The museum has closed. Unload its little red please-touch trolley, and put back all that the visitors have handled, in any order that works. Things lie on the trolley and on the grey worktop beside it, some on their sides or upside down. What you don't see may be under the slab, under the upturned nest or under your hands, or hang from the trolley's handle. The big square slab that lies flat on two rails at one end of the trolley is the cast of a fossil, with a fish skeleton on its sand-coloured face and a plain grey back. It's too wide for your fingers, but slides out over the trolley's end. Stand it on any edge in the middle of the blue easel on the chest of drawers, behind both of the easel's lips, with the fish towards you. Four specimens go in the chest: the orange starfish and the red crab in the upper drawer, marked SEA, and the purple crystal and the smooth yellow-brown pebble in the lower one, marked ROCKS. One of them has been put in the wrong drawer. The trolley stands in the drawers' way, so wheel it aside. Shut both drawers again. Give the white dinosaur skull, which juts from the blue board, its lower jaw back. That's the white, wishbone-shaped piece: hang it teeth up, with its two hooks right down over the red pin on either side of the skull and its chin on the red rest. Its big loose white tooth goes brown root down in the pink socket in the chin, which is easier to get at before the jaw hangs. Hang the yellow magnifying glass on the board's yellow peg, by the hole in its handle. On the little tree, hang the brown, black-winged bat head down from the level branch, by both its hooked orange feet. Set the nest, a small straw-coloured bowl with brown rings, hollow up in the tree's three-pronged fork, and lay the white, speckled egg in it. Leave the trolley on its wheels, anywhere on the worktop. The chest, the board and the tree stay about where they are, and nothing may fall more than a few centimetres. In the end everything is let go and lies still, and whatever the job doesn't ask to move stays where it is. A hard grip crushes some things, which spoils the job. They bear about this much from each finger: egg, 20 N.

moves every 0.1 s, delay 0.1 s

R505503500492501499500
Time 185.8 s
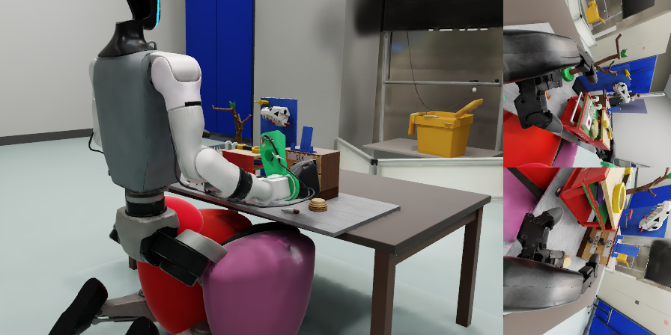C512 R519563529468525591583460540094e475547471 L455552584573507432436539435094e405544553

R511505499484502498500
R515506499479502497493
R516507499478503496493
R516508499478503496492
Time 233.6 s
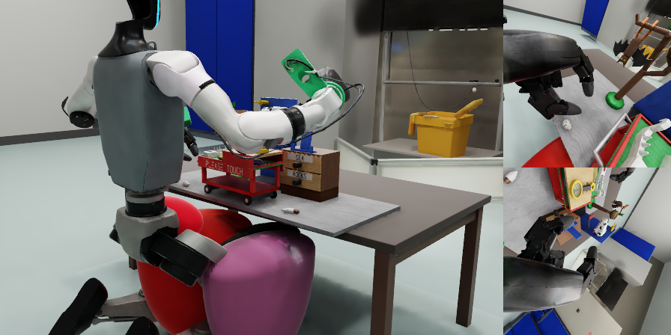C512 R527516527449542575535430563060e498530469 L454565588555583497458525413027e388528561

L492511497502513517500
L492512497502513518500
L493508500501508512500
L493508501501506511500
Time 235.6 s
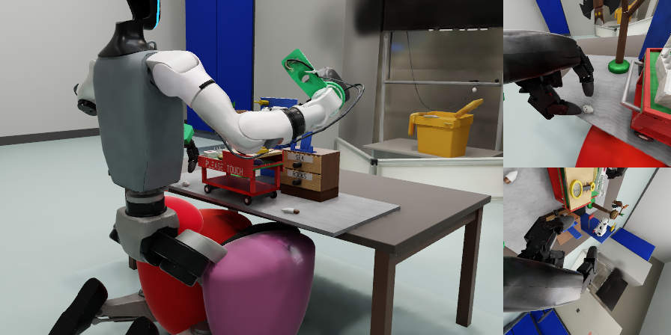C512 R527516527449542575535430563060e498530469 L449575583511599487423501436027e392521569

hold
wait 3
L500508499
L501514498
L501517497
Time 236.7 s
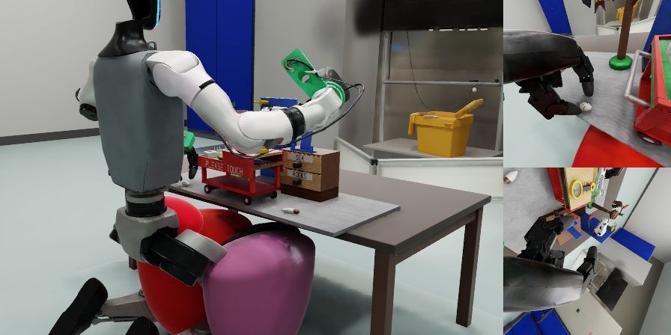C512 R527516527449542575535430563060e498530469 L449580583512598488425501434027e394525568

L500510497
L501508497
L501506497
L501504497
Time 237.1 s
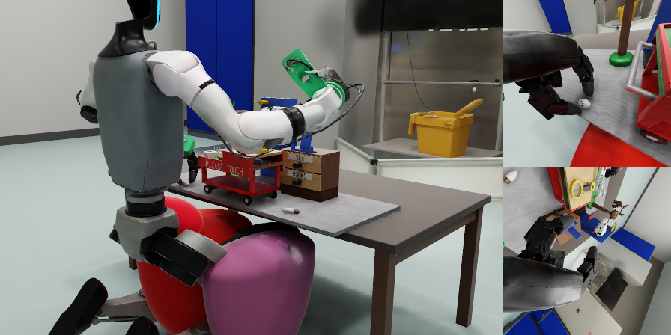C512 R527516527449542575535430563060e498530469 L449583583512599488425501434027e395526567

L500503497500501500495
L501503497500501500495
L501503497500501500489
L500503497500501500489
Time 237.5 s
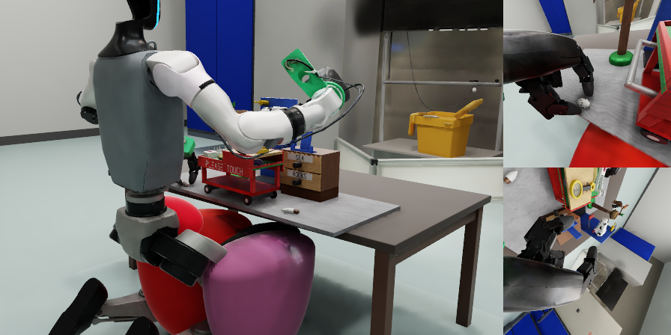C512 R527516527449542575535430563060e498530469 L449583583512599488425501434026e395527567

L501502497500501500489
L501501497499501500490
L500502497499501500492
L500501498499501500494
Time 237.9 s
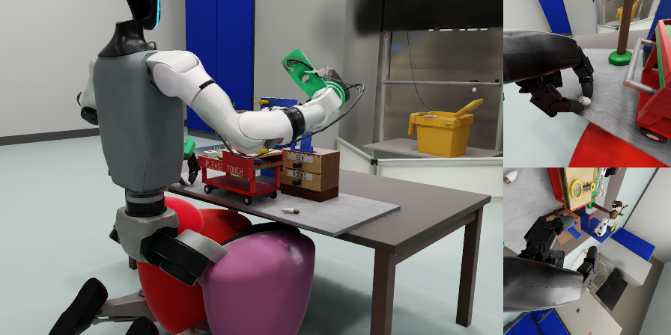C512 R527516527449542575535430563060e498530469 L450584583513599488425502434015e395527567

L500501498500500500494
L499501499500500501495
L499501499500500501505
hold
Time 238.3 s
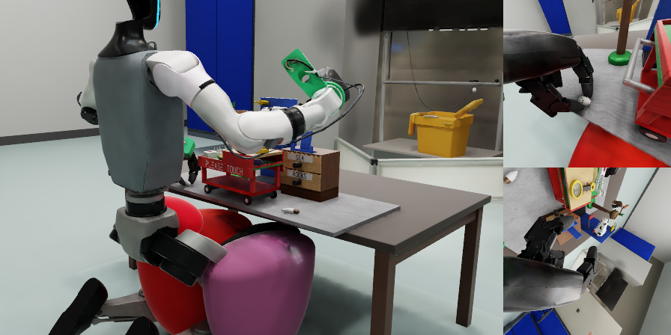C512 R527516527449542575535430563060e498530469 L450584583513599488424502435015e395527567

hold
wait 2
L500489499
L500478499
L507462502500501499500
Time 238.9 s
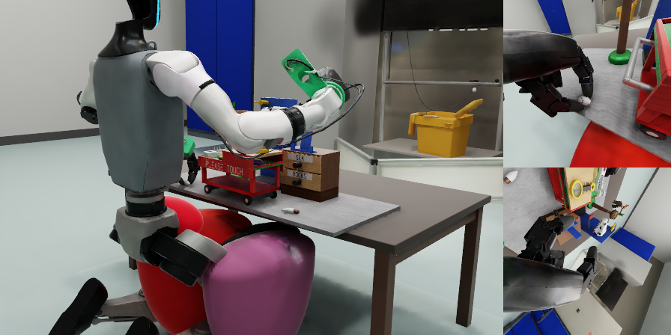C512 R527516527449542575535430563060e498530469 L449582582511599488424500435015e395526567

L515453506501502498500
L523446510502504498500
L527444511503506499500
L529444513503508500500
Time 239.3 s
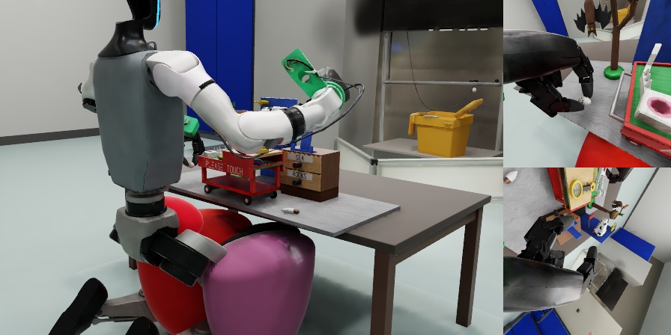C512 R527516527449542575535430563060e498530469 L454567584510599489421501439015e396519571

L528445514503508500500
L528448516502509501500
L528449518502510501500
L530450522502511500500
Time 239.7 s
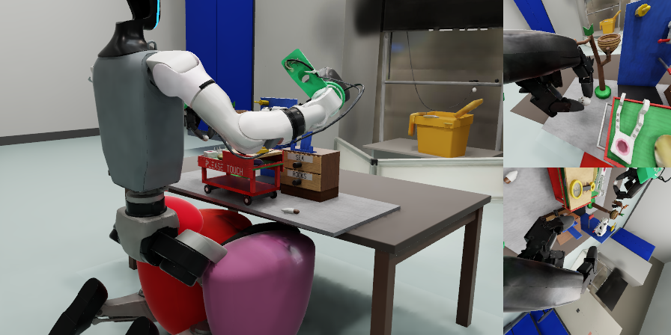C512 R527516527449542575535430563060e498530469 L464548588508599489414501449015e402510577

L530452524501511500500
L534455527499512499500
L536456529499513498500
L530469525499511498500
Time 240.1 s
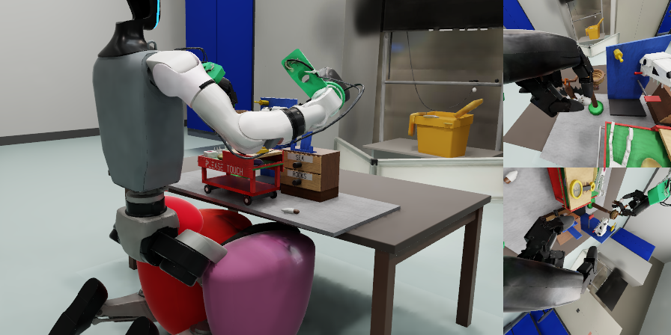C512 R527516527449542575535430563060e498530469 L476532595505599488407500463015e412504579

L521480519499507498500
L514488513499504498500
L513488510500503497500
L511488508500503497500
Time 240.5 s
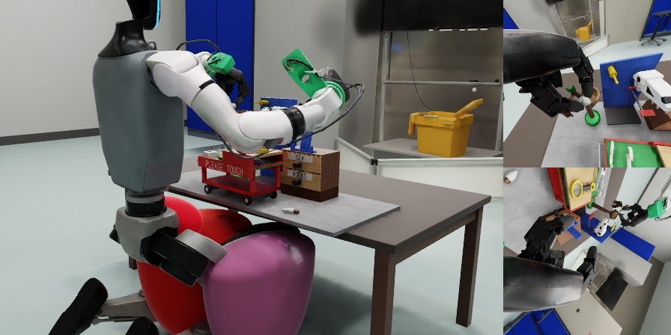C512 R527516527449542575535430563060e498530469 L483528601504599485404499472015e422502579

L511488507500503497500
L510488506500503496500
L510488505500502496500
L510488505500502496500
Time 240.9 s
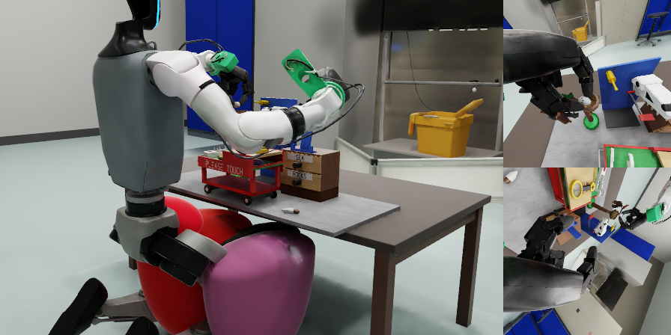C512 R527516527449542575535430563060e498530469 L486527603503599484403499475015e427502579

L509488503500502497500
L506489503501501497500
L503490502501500497500
L504490501501501497500
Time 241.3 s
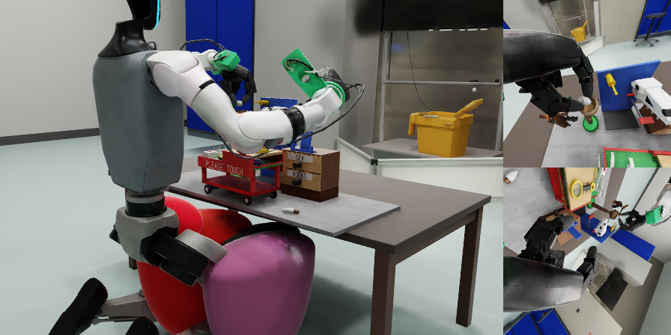C512 R527516527449542575535430563060e498530469 L487526604503599483403499476015e430501578

L504490500501501496500
L504490500501500496500
L503492500501500497500
L503494500
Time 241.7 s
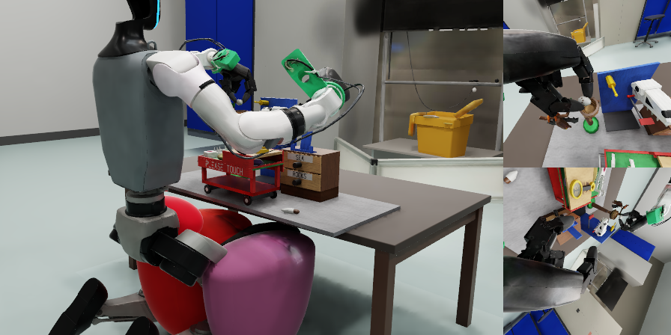C512 R527516527449542575535430563060e498530469 L488525604504599484403500477015e430500578

L502496500
L501498500
hold
hold
